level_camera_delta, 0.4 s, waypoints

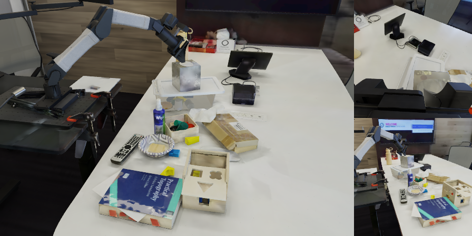R 17 484 1431, 67 69 28, 39 0 -92, 57. Camera 726, 0 50 87, 100 0 0

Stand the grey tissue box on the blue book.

R507516501500503499499
